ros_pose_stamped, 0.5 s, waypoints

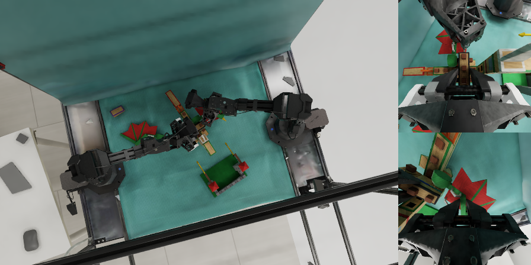R 143 -107 127, 0 0 -100, 83 -56 0, 15. L 82 -9 143, 24 -64 -73, -94 -35 0, 31. Camera -94 22 1495, 12 -4 -99, -24 -97 1
right_pose: {position: {x: 0.1433, y: -0.1068, z: 0.1275}, orientation: {x: 0.884, y: 0.468, z: 0.001, w: 0.002}}
right_gripper: {position: 0.0149}
left_pose: {position: {x: 0.0823, y: -0.0090, z: 0.1425}, orientation: {x: 0.766, y: -0.529, z: 0.300, w: 0.207}}
left_gripper: {position: 0.0309}

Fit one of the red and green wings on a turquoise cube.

right_pose: {position: {x: 0.1169, y: -0.1087, z: 0.1252}, orientation: {x: 0.863, y: 0.506, z: -0.013, w: 0.009}}
right_gripper: {position: 0.0000}
left_pose: {position: {x: 0.1061, y: -0.0021, z: 0.1411}, orientation: {x: 0.782, y: -0.509, z: 0.304, w: 0.192}}
left_gripper: {position: 0.0000}
